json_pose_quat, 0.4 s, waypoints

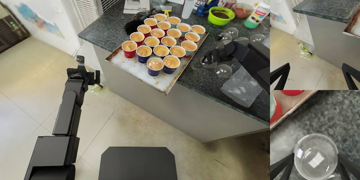R 709 -402 23, 42 9 -90, 21 -98 0, 79. L 611 276 35, 85 9 -52, 2 -99 -14, 99. Base. Camera 219 25 535, 49 0 -87, 1 -100 0
{"right": {"position": [0.709, -0.402, 0.023], "rotation": [0.025, -0.970, -0.101, -0.218], "gripper": 0.079}, "left": {"position": [0.611, 0.276, 0.035], "rotation": [0.064, -0.870, 0.024, -0.487], "gripper": 0.099}, "base": [0.000, 0.000, 0.000]}

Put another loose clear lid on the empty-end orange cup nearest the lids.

{"right": {"position": [0.693, -0.353, 0.093], "rotation": [0.047, -0.957, -0.209, -0.195], "gripper": 0.075}, "left": {"rotation": [0.064, -0.871, 0.024, -0.487]}}
